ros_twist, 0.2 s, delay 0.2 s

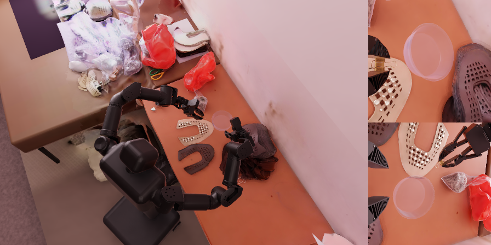R 596 -202 206, 26 59 -77, 94 -33 7, 43. L 608 33 84, 36 -61 -71, -90 -43 -10, 19. Camera -132 -471 1754, 34 30 -89, 66 -75 0

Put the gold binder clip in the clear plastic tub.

right_twist: {linear: {x: 0.000, y: 0.000, z: 0.000}, angular: {x: 0.00, y: 0.00, z: 0.00}}
right_gripper: {position: 0.044}
left_twist: {linear: {x: 0.163, y: -0.160, z: -0.002}, angular: {x: -0.09, y: -0.36, z: 0.30}}
left_gripper: {position: 0.000}
